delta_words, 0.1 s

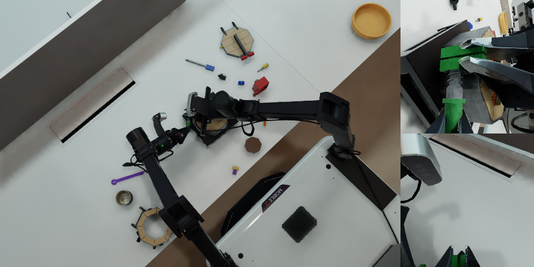R -67 1081 317, -87 48 11, 12 0 99, 14. L -70 1105 261, 73 37 58, 49 -87 -6, 14. Camera 1200, -2 98 22, 100 2 0

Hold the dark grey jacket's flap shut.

R down 2 near 4 ccw 1 close 14 L up 1 away 6 tipaway 0 close 14
